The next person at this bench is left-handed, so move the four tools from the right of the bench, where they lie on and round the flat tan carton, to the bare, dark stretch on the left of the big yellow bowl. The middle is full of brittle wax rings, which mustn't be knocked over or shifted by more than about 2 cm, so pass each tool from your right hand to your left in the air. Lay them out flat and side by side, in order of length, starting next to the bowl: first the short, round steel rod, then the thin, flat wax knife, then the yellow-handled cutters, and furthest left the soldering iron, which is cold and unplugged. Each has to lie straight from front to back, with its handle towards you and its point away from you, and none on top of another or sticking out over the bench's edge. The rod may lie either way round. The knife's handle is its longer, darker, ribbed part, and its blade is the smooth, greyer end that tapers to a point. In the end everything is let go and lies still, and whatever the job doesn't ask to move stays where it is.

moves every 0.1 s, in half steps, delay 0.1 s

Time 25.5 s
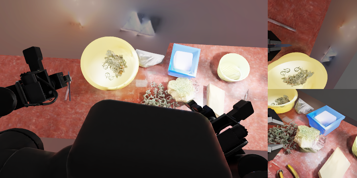C572 R553686291480582554544557431041e612623193 L432693324518586548594471516006e373614237

R554516473459548510500 L440540514508528531494
R555520471459548508500 L447548510506528529494
R559524470458550506500e468544504 L453556507502528530494
R563536469459550500500e473544518 L459564510500520522494
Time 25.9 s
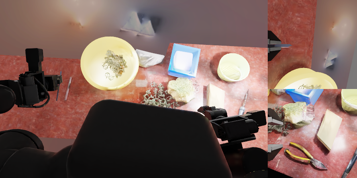C572 R564691283489595530512531406041e607629193 L421702327510586550600491495006e371610243

R565546469458550496500 L464568513501512514494e509522525
R554554473464540493500 L473568507499506506494e515544503
R543560481472532491500e501522547 L487562507
R527556491485516495500e515502536 L495546505
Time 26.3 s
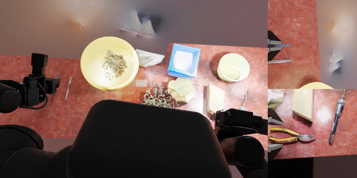C572 R576701276498600504480504402041e603636197 L414715329507587549599500487006e372614247

R518546498 L499534504
R510530500 L501520504
R504518499 L500512502
R500508500e515490513 L500506500
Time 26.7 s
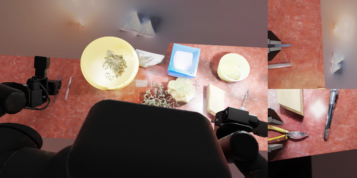C572 R579709275500600500476500403041e604637201 L414721330507587549599500487006e375619247

Re517488513
R505498503
hold
hold
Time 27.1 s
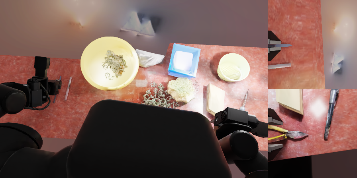C572 R579710275500600500476500403041e605636202 L414721330507587549599500487006e375620247

hold
hold
hold
R513520493500502500500 L500500502500500500516
R526538489500504500500 L500500502500500500516
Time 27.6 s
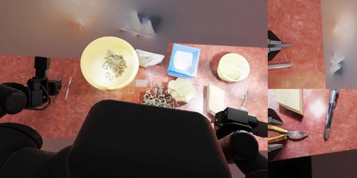C572 R579711275500600500476500403041e605636202 L414721330507587549599500487007e375620247

R528556484 L500498500500500500514
R518562490500504498500e494506501
R507552493e495508507 L498480492
R504536497 L500460490
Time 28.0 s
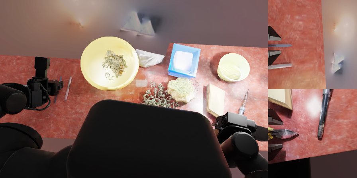C572 R583721273500600500474500403041e605636201 L414721329507587549599500487021e374618247

R500520502 L498438482
R498510500 L499426472
R498504502500500502460 L499434474
R500502502500500502460 L499450476
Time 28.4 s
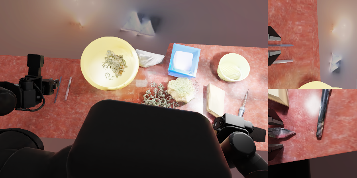C572 R583725273500600500474500403035e604637202 L413708326507587549599500487021e370607247

R502500502500502500471 L497474486
R502500500500500498478 L499490496
R500502500500500500478 L500498498
R500502500500500500478
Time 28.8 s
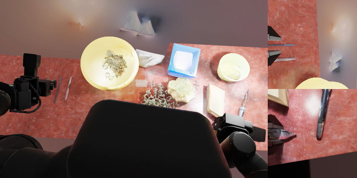C572 R584725273500600500474500404023e604637202 L413704324507587549599500487021e369604242

hold
hold
hold
hold
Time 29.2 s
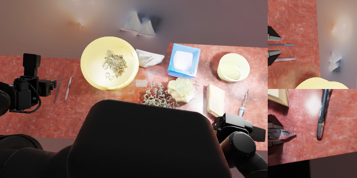C572 R584725274500600500474500403023e604637202 L413704324507587549599500487021e369604242

R498474498 L503482495507504505518
R495450497 L508466490514508508518
R481412508510488500490 L531452473520512508531
R470390514520476500490 L549446460527516511522
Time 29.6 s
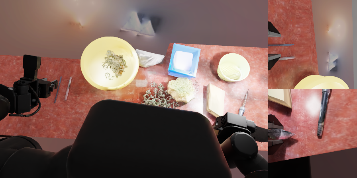C572 R583718273500600501475501403023e606634201 L414699323505583555598505483040e370604237

R446384527529464500490 L570452450529518513532
R428390539533460500490 L581462445529518515522
R408408553533458500490 L592474441527520513514
R396424561533458500490e498518533 L594480441527520513500
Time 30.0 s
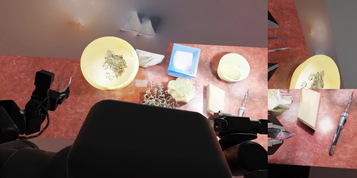C572 R572697280499598521499521402023e612627200 L427689315504569572594522474073e371605228

R387438569533458502490e483538540 L597484444529522513500
R384446574533456502490 L599486446529522513500e518554498
R382460574533458502490 L600490450527522513500e530570476
R382468576535460501490 L601490456527520513500
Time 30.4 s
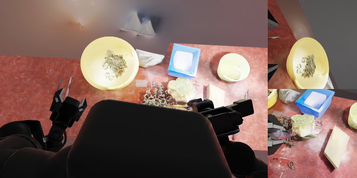C572 R550685294490590542527543414023e608635207 L446684305509551585585541467075e373612229

R380476574535458499490 L603490462529520513500
R380480574533458500490 L601496462529520513500
R377486571533460500490 L602500468529520515500
R377488569535460499490 L605502473529520515500
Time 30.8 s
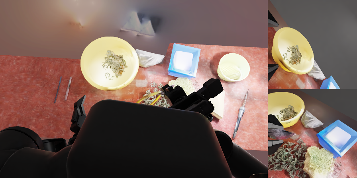C572 R525681309475578557550561438023e599644218 L465682297517532593575557467075e382627223

R388492555531464500490 L595504485525518511500
R405494545526470499490 L581506496520516510500
R430496526518478498490 L556504505516512509500
R450496516512484500490 L538504509511508506500e527526501
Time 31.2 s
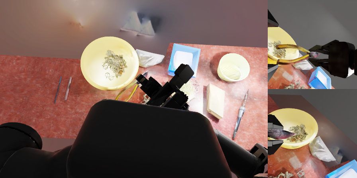C572 R504680319461566564562570465023e592650228 L482682296526517595566569470075e393639222

R475496509506492501490 L520504506507504503500e515512495
R491496504e489506498 L506504501
R498496500e493504493
hold
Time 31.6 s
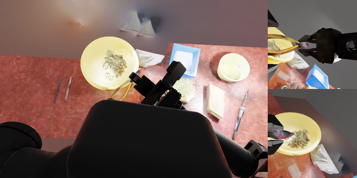C572 R499680320457564564564571471023e589651231 L486682296528514595563572471075e396642222

hold
hold
hold
hold
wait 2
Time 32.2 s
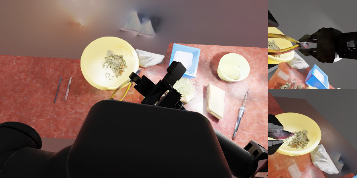C572 R499680320457564564563572471023e589651230 L486682296528513595563572471075e396642222

hold
L506502519
L512506538
L512506553
L513508555
L510504543
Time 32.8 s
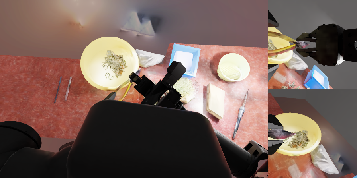C572 R499680320457564564563572471023e589651230 L489683304528513595563572471075e398645225

L505502527
L502504512500500500460
L500504502498500500460
L500502500498500500460
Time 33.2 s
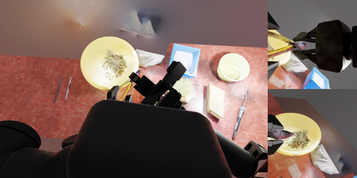C572 R499680320457564564564572471023e589651230 L490684309528513595563572472060e400647227

L500502498498500500460
L500502498498500500460
L500502498498500500460
hold
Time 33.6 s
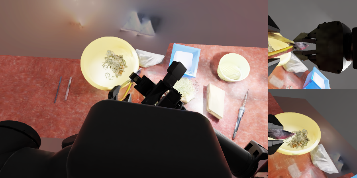C572 R500680320458564564564571471023e589651230 L490683309528513595563572471054e400647227

hold
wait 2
R498498500500500500520
R498498500500500500520
R498498500500500500517
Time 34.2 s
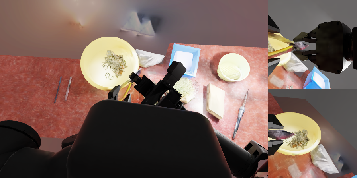C572 R499680320457564564563572471031e589651230 L490684309528514595563572471054e400647227

R504504501500500498505
R506506501
R506506501
R504504501
